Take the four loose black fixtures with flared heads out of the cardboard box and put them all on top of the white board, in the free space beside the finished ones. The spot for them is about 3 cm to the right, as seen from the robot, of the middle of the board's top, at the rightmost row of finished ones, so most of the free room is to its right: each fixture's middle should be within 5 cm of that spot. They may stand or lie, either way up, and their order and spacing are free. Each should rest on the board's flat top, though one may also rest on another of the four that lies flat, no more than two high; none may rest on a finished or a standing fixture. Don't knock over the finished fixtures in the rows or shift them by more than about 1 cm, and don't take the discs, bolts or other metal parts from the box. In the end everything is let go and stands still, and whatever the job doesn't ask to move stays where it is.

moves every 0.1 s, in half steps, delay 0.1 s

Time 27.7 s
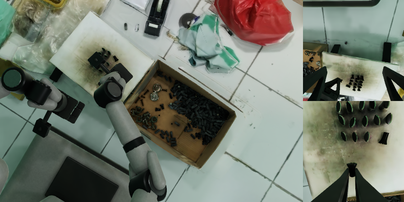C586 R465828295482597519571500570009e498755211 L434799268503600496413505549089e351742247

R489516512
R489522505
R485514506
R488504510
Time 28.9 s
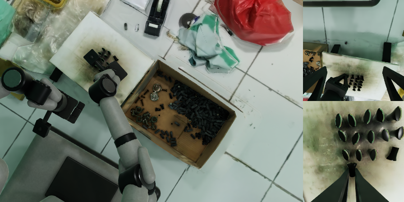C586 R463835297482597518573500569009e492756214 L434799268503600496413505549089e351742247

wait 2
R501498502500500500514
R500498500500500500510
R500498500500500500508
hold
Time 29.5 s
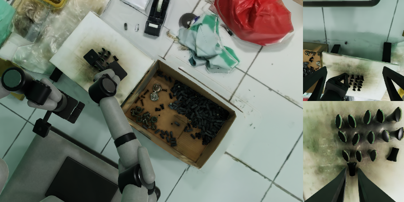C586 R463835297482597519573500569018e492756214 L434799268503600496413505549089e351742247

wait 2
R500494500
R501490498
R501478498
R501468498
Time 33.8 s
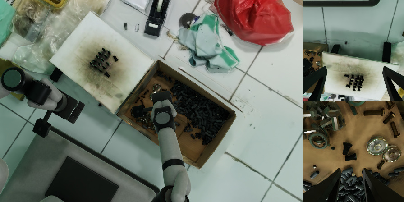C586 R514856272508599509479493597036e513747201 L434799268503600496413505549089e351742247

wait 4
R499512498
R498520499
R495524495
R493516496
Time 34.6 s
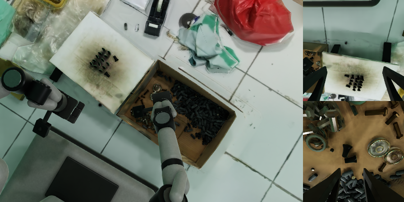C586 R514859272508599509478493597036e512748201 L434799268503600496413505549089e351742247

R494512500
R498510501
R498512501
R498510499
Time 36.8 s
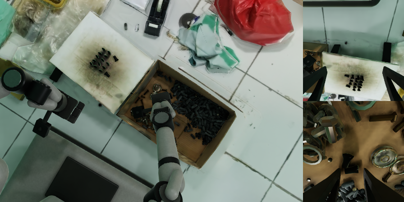C586 R513863271508599508478494597024e510751203 L434799268503600496413505549089e351742247

R500500500500500500477
R500500500500500500482
R500498500500500500482
R504498499500500500482
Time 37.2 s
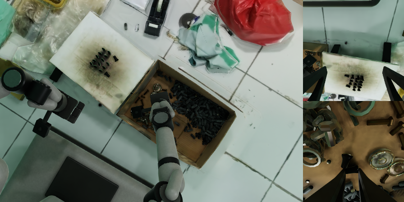C586 R512863272507599509478492597020e510751202 L434799268503600496413505549089e351742247

R505484496
R505468496
R508442498500506500490
R526422497499512498490
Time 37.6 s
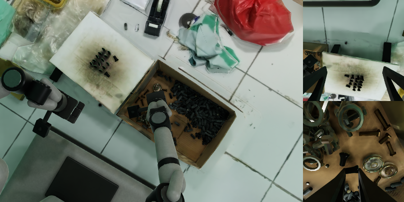C586 R508858273503599511478490597020e513748201 L434799268503600496413505549089e351742247

R514412506501522502490
R497412518502532506490
R474426526503534510490
R466438533505534511490
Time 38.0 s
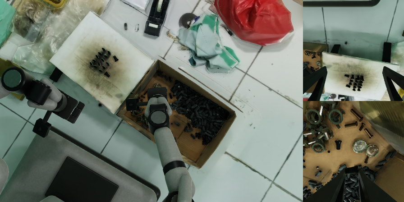C586 R505842277501599512496488599020e518742198 L434799268503600496413505549089e351742247

R464450535505534511490
R458456537503534512490
R470472525500522508490
R454472530503520510490
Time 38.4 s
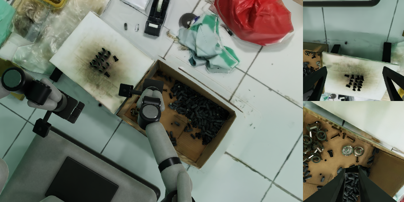C586 R499833284497599516519484597020e517741200 L434799268503600496413505549089e351742247

R450476531503528512490
R460478528503520510490
R453480534505520509490
R452482536503528512490
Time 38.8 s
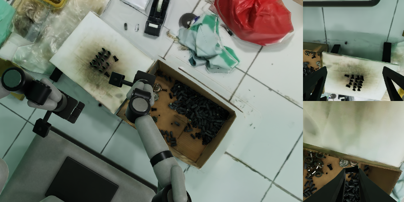C586 R491830289494598519535485592020e513744203 L434799268503600496413505549089e351742247

R457484531503522510490
R452488530503520510490
R454492536503528510490
R461494530503522510490
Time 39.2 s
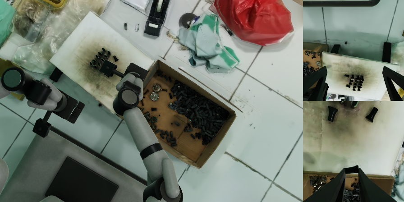C586 R483827296491597523552485584020e507747208 L434799268503600496413505549089e351742247

R450498529502514508490
R460504528500514506490
R462506527500514506490
R471498521501508504490
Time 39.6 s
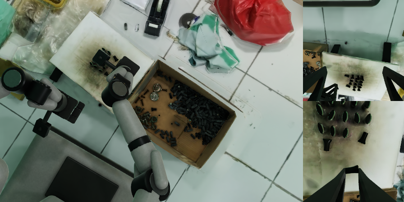C586 R472828303488596526560487579020e499751212 L434799268503600496413505549089e351742247

R483508513
R492516508
R494520508
R490512509501502502490
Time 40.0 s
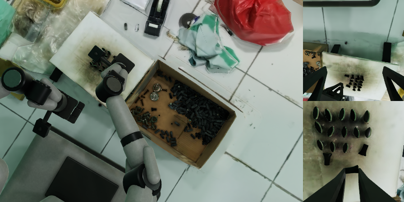C586 R471831304489596525562487578020e495752214 L434799268503600496413505549089e351742247

R492504508
R497504505
R502508501
R504510501
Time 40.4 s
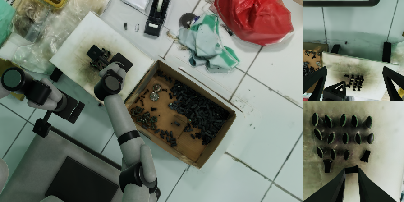C586 R469833305488596526563487577020e493752215 L434799268503600496413505549089e351742247

R502510501
R503508503
R501504504
hold
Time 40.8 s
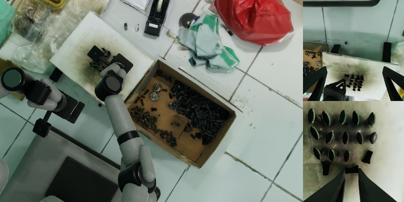C586 R470835304488596525563487577020e492753215 L434799268503600496413505549089e351742247

hold
R502498501
R505498503
R504498501
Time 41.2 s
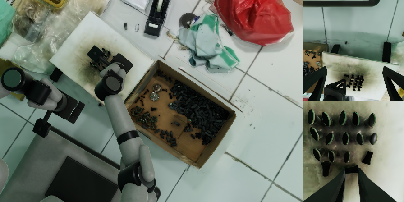C586 R469835305488596526563487577020e492753215 L434799268503600496413505549089e351742247

hold
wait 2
R500500500500500500514
R500500500500500500511
R500500500500500500509
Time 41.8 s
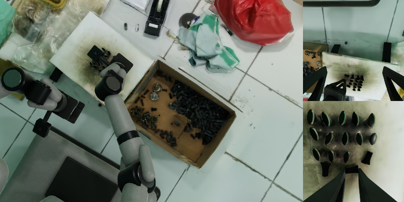C586 R469835305488596526563487577028e492753215 L434799268503600496413505549089e351742247

hold
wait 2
R500494500
R500488500
R498474501
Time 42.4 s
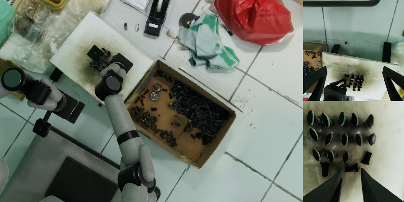C586 R468833305487596527562487577029e493753215 L434799268503600496413505549089e351742247

R507468496
R526470476499496498500
R542474457499490498500
R565492442497484497500
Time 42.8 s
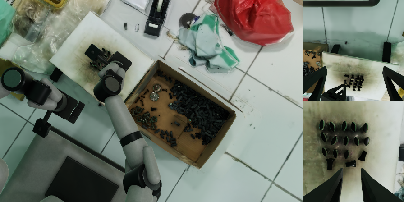C586 R470825303485595528559486579029e500751212 L434799268503600496413505549089e351742247

R576508439496480495500
R568512439497476497500
R560514441498476499500
R557516444498474499500
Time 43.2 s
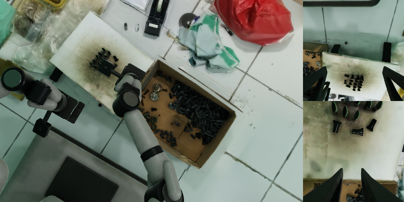C586 R482827292483595525546486587029e512748202 L434799268503600496413505549089e351742247

R557522444498474499500
R555528443498474499500
R555530445499474498500
R553532445499474498500
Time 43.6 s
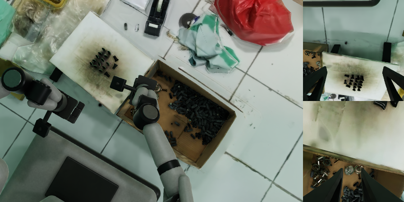C586 R492831283478595521529486595029e520745194 L434799268503600496413505549089e351742247

R550540448498474499500
R546548450498474499500
R548552449498476499500
R536560457496482499500
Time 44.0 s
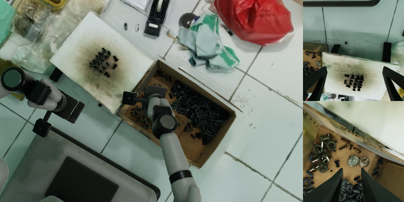C586 R501840273475595517509485598029e523745189 L434799268503600496413505549089e351742247

R525558472498490499500
R512548484
R498534494501494502500
R494520502501494502500
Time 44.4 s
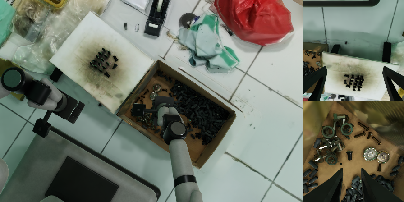C586 R505848269476596513505487599029e522748188 L434799268503600496413505549089e351742247

R497518503
R497518503
R495520504
R494516502
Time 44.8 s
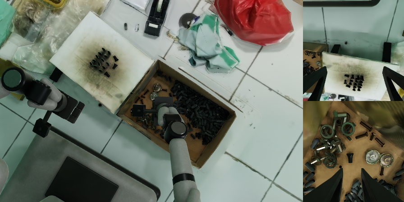C586 R506853268476596513504488599029e520751190 L434799268503600496413505549089e351742247

R495512504
R495510505
R495510505
R495510504
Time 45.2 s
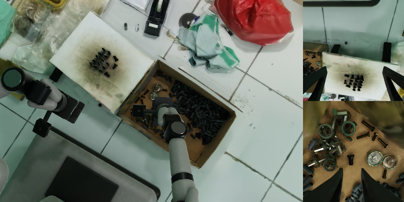C586 R506854269476596513504488599029e519752190 L434799268503600496413505549089e351742247

R495508504
R497504503
R495500504
R497500503
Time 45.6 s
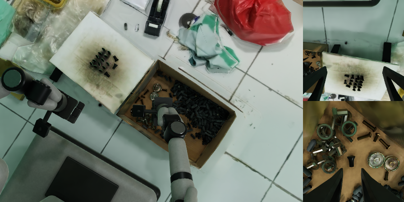C586 R506855269476596513504488599029e519753191 L434799268503600496413505549089e351742247

R497500503
R497500503
hold
hold
hold
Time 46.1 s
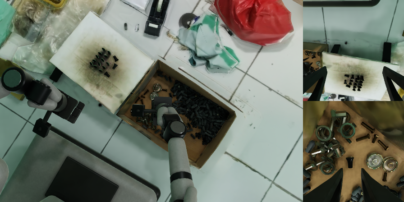C586 R505855269475596513504487599029e518753191 L434799268503600496413505549089e351742247

hold
R498512501
R498520501
R495524497
R493516498
R496510501
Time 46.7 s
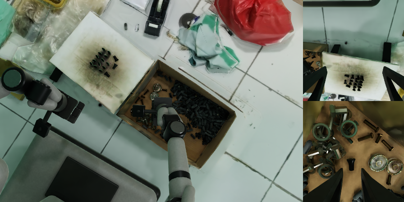C586 R505859269475596513504488599029e517755192 L434799268503600496413505549089e351742247

R499508502
R499510502
R496510501
R496510501
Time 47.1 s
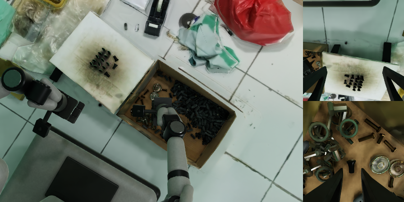C586 R505861269475596513504487599029e516756193 L434799268503600496413505549089e351742247

R498510501
R498506501
R498502499501498502472
R498500501502498501472
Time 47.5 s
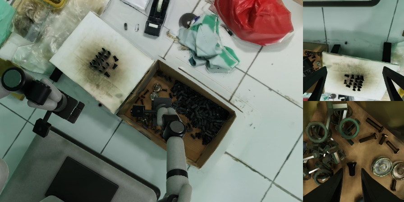C586 R505862269475596514504487599013e515757193 L434799268503600496413505549089e351742247

R498500501502500499484
R500500500500500500492
R501502498498500499492
R501502498498500499492
